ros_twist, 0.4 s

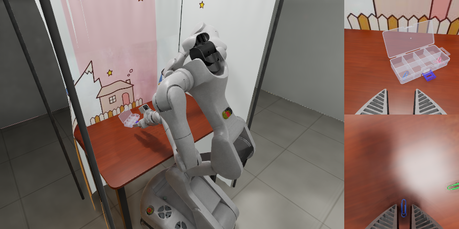R 362 -239 18, 1 0 -100, 54 84 0, 16. L 420 27 68, 78 -10 -62, -12 -99 0, 37. Base. Camera -452 791 923, 50 -66 -56, -80 -60 0

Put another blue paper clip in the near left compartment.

right_twist: {linear: {x: -0.003, y: 0.003, z: -0.007}, angular: {x: 0.01, y: 0.01, z: -0.01}}
right_gripper: {position: 0.018}
left_twist: {linear: {x: 0.000, y: 0.000, z: 0.000}, angular: {x: 0.00, y: 0.00, z: 0.00}}
left_gripper: {position: 0.038}
cmd_vel: {linear: {x: 0.000, y: 0.000}, angular: {z: 0.000}}
